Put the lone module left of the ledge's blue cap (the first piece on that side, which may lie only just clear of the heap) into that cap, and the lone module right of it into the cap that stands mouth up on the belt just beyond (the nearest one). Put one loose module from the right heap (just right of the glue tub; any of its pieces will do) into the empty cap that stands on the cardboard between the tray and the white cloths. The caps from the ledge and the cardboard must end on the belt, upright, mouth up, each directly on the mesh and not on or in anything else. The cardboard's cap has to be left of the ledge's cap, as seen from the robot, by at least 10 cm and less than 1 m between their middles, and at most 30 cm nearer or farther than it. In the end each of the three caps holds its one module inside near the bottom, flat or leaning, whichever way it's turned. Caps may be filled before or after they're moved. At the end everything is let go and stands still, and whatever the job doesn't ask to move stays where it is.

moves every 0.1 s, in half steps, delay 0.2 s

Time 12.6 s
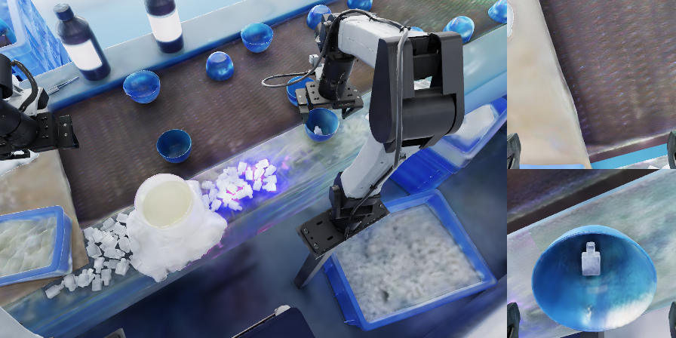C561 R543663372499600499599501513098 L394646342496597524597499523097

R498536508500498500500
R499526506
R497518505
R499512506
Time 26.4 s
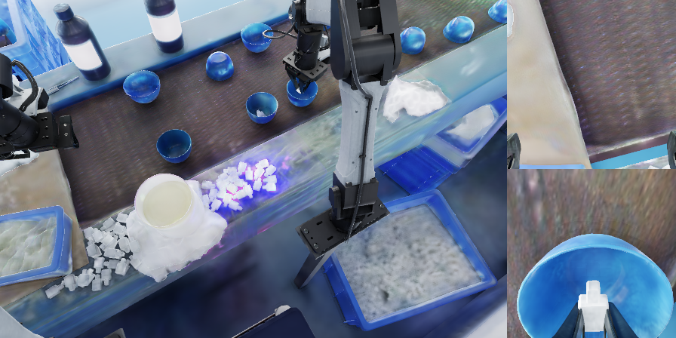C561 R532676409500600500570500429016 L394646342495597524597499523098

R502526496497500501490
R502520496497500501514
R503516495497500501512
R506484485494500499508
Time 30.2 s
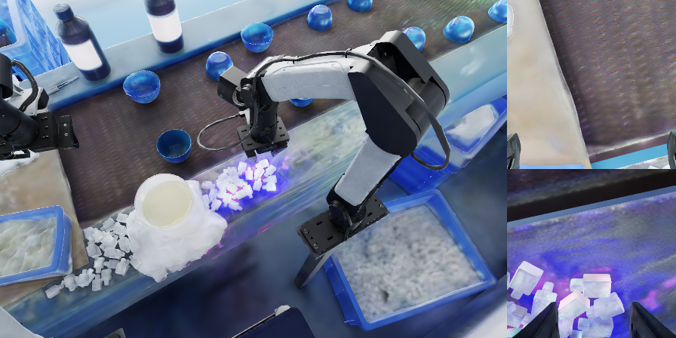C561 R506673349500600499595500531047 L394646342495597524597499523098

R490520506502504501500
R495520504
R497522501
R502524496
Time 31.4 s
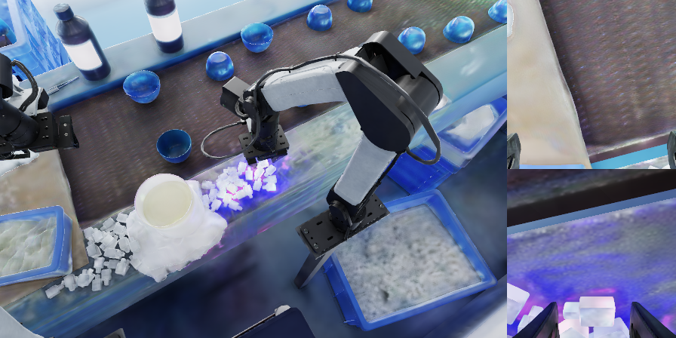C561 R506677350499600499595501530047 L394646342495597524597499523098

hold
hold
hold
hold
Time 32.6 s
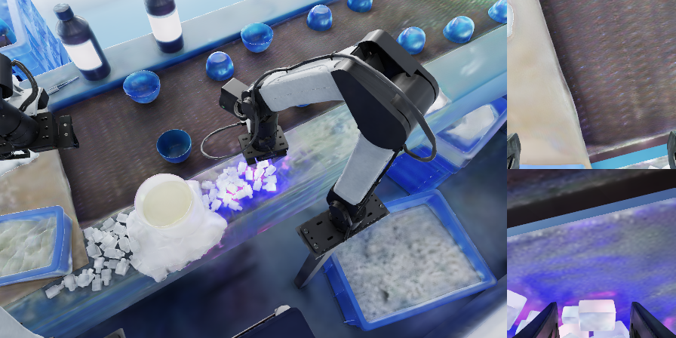C561 R505678350500600499596500529047 L394646342495597524597499523098

R500502500500500500487
R500502500500500500494
R504496497500500500494
R505490496498500499494
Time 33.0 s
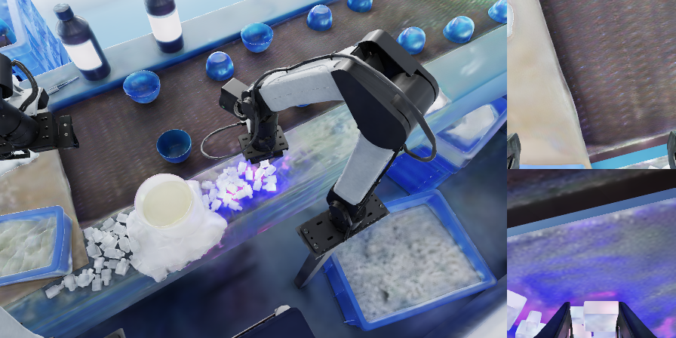C561 R505678350500600499596500529030 L394646342495597524597499523098

R509458491497500496504
R513424488495500493500
R480396499501482498500
R452384507506466501500
R403426513512444504500
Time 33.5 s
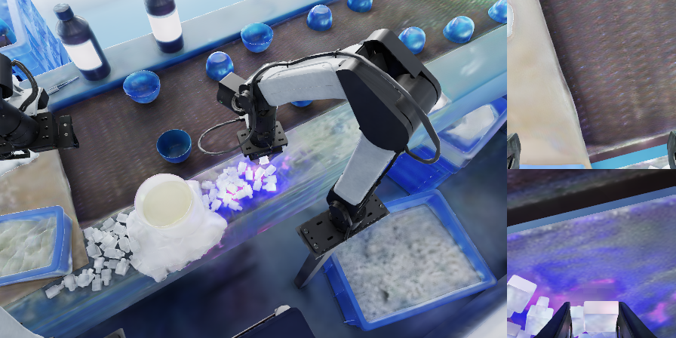C561 R503669351500600500595500530030 L394646342495597524597499523098

R373474520513430505500
R364512520509424500500
R360518523508424502500
R355502529511424510500
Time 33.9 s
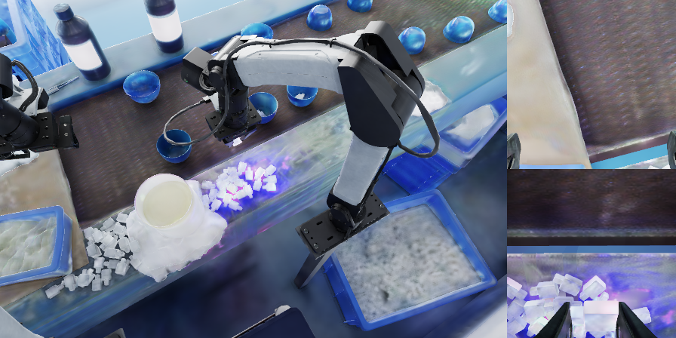C561 R483661354495600506582501558030 L394646342495597524597499523098

R352494530511424514500
R372500527509436513500
R392510521505448512500
R442524508502468505500
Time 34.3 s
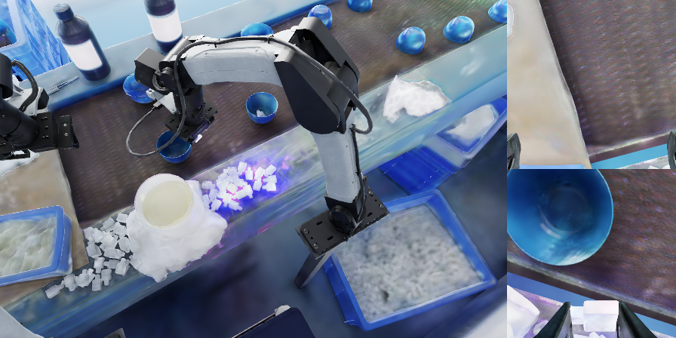C561 R462661359488599508560500580030 L394646342495597524597499523098

R473532500499482502500
R494524495497490501500
R498518495497492501500
R501516494496494500500
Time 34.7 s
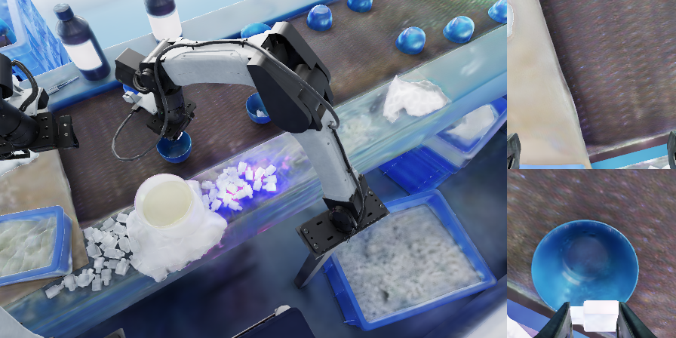C561 R452664362485598509547499588030 L394646342495597524597499523098

R502516492496496500500
R503516490496496500500
R505516491496496500500
R504512493
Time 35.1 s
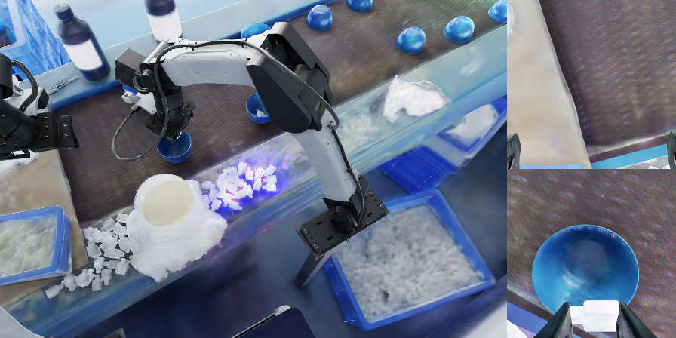C561 R452665362484598510546499589030 L394646342495597524597499523098

R500504496
hold
hold
hold
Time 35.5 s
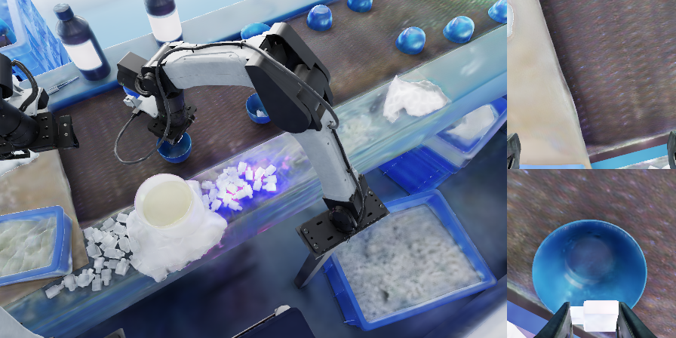C561 R452666361484598508545500589030 L394646342495597524597499523098

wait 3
R487526504
R473552509503500504500
R471572508
R476580508
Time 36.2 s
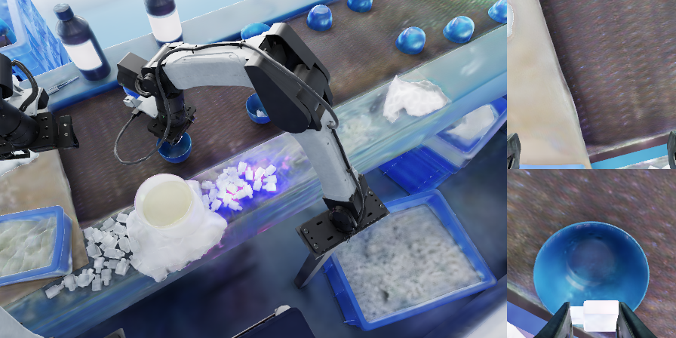C561 R451669361483598508545501590030 L394646342495597524597499523098

R485560503500500500500
R487540503
R490518502
R493508501
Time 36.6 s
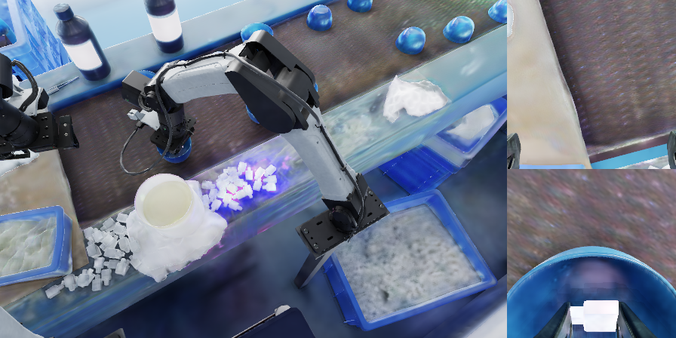C561 R450680362485599507544501590030 L394646342495597524597499523098

R494502499500500500514
R496502498500500500512
R505470494497500496507
R512440490496500494500
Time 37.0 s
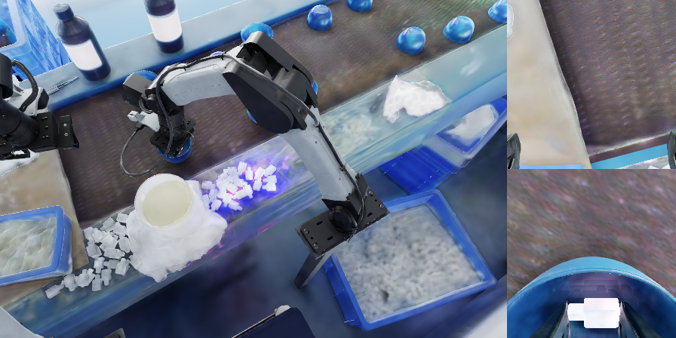C561 R449681362484598507544501590038 L394646342495597524597499523098

R514402489500500500500
R516372490505500507500
R519354489509502518540
R518344491513502527540
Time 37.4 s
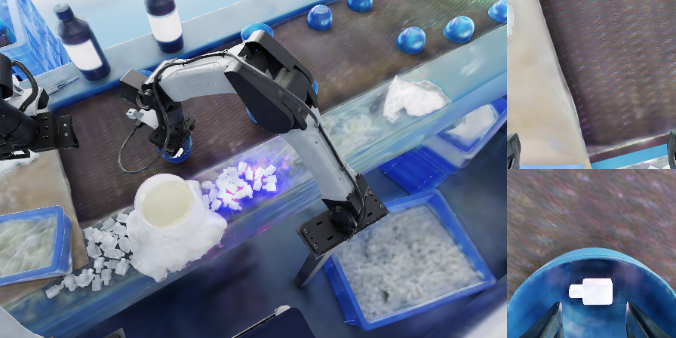C561 R451675361486599506544501590042 L394646342495597524597499523098

R518394491510502521538
R523452489506502510518
R517492493502502501509
R512500495
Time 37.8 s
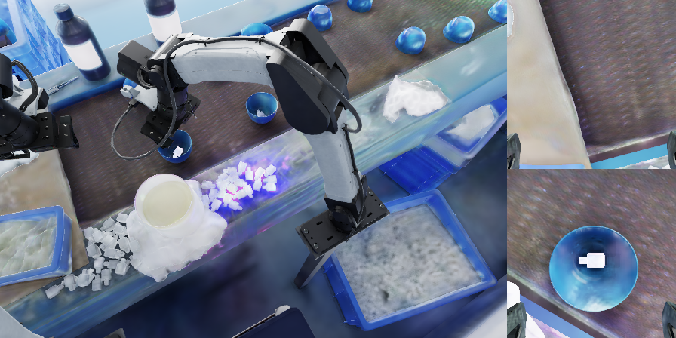C561 R452658360475596511544501590093 L394646342495597524597499523098

R500484500
R497482501
R497482501
R497482501
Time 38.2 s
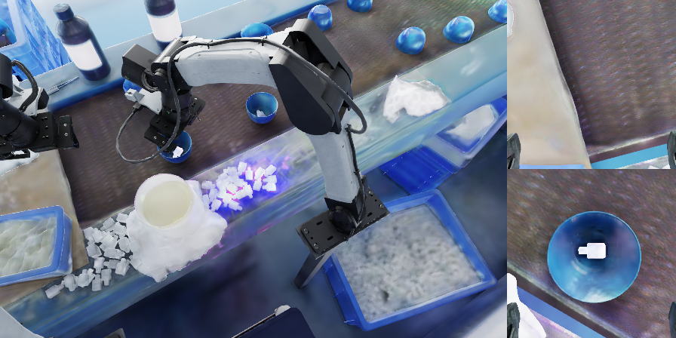C561 R454660359477597510544501590098 L394646342495597524597499523098

R499482502
R499482502
R499482502
R499484502
R499492502
hold
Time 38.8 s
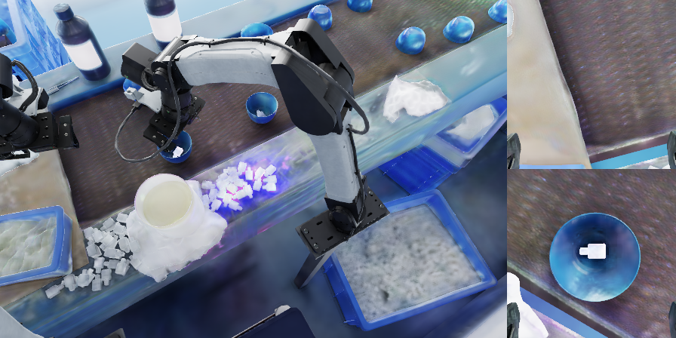C561 R454658359476596511545501589098 L394646342495597524597499523098

hold
hold
hold
hold
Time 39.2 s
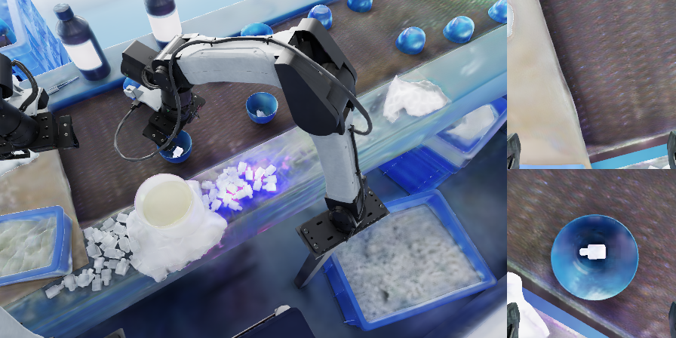C561 R454657359475596511545501589098 L394646342495597524597499523098

hold
hold
hold
hold
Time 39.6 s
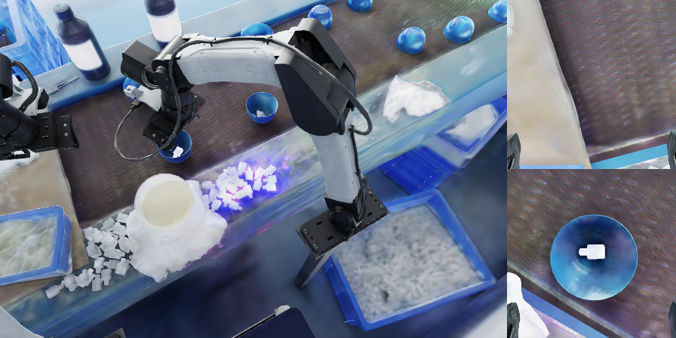C561 R454657359475596512545501589098 L394646342495597524597499523098

hold
hold
hold
hold
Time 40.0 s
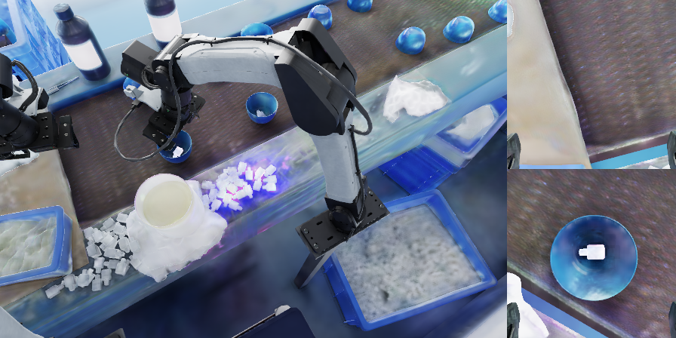C561 R454657359475596512545501589098 L394646342495597524597499523098

done
